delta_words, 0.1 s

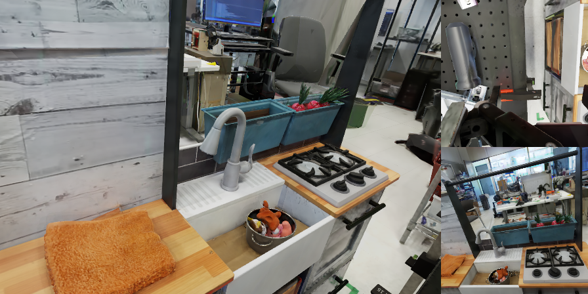R 339 38 262, -11 99 -2, -59 -5 81, 90. Camera 519, 6 44 89, 99 -13 0

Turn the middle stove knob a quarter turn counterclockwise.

R right 22 down 21 away 31 tipnear 1 cw 7 tipright 2
